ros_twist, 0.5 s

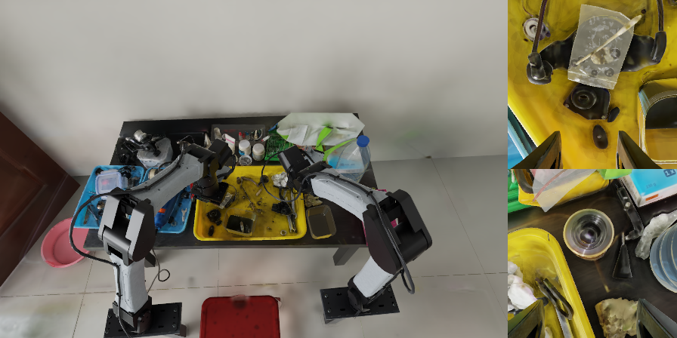R 365 -213 105, 52 -25 -82, -44 -90 0, 61. L 324 100 89, 1 2 -100, -40 -92 -2, 37. Camera -113 -20 925, 55 -2 -84, -8 -100 -3

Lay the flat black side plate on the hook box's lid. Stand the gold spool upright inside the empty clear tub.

right_twist: {linear: {x: 0.047, y: -0.005, z: -0.030}, angular: {x: -0.01, y: -0.02, z: -0.03}}
right_gripper: {position: 0.066}
left_twist: {linear: {x: 0.001, y: 0.004, z: -0.037}, angular: {x: -0.01, y: 0.01, z: -0.03}}
left_gripper: {position: 0.040}
